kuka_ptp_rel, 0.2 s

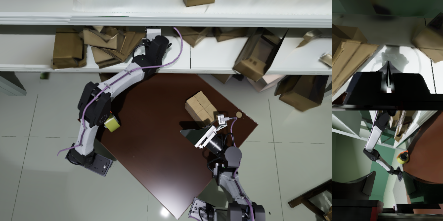R joints 19 86 26 68 -52 82, 255 -56 218, 31 95 8, 26 0 -97, 87. L joints -17 128 105 -8 -42 -21, 597 238 154, 80 45 -39, 48 -87 -2, 0. Camera 73 -57 1039, 27 12 -96, 39 -92 0

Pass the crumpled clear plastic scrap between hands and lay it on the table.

R: GRIP(87.0)
L: PTP_REL {A1 1.21, A2 5.29, A3 9.05, A4 -2.51, A5 1.05, A6 0.86}
